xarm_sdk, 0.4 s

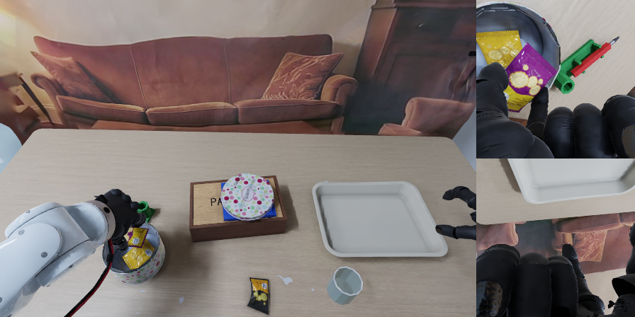R 378 -448 190, 47 62 -63, -85 52 -12, 66, tips -14 -109 197, -8 -190 202, -6 -136 119, 4 -134 105, 26 -135 103. L 402 247 107, -16 1 -99, 98 -14 -16, 46, tips 6 124 196, 13 183 194, -1 143 106, 14 142 90, 39 133 86. Camera 89 -14 686, 69 0 -73, -1 -100 -1
right.set_servo_cartesian([378.3, -447.9, 190.3, -169.5, 50.4, -113.6])
right.set_gripper_position(620)
right.move_thumb(-14.2, -109.1, 197.2)
right.move_index(-8.2, -189.9, 201.6)
right.move_middle(-5.7, -135.8, 118.8)
right.move_ring(4.1, -134.5, 105.0)
right.move_little(25.6, -135.4, 102.9)
left.set_servo_cartesian([401.8, 247.3, 107.2, -171.0, 0.4, 81.9])
left.set_gripper_position(409)
left.move_thumb(6.3, 124.1, 196.1)
left.move_index(12.9, 182.7, 194.0)
left.move_middle(-1.5, 142.7, 105.9)
left.move_ring(14.2, 142.5, 90.1)
left.move_little(39.4, 133.2, 85.8)

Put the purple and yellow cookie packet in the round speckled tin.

right.set_servo_cartesian([378.4, -447.7, 190.5, -169.5, 50.3, -113.6])
right.set_gripper_position(631)
right.move_thumb(-13.7, -109.4, 197.1)
right.move_index(-7.8, -189.3, 201.5)
left.set_servo_cartesian([396.3, 258.1, 47.4, -170.3, -0.1, 82.2])
left.set_gripper_position(8)
left.move_thumb(6.1, 124.4, 196.1)
left.move_index(12.7, 183.0, 194.2)
